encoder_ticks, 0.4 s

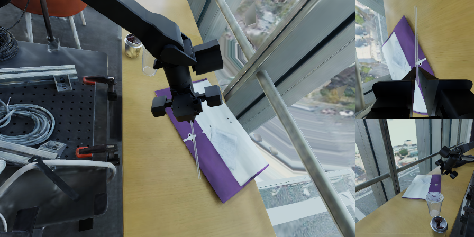R joints -3 133 110 -34 16 94, 574 -72 125, 51 -29 -81, -83 10 -55, 4. Camera 347 -320 518, 37 50 -79, 93 -16 33
2017,3563,3294,1667,2224,3116,4

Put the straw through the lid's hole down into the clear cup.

2014,3559,3287,1672,2213,3610,0
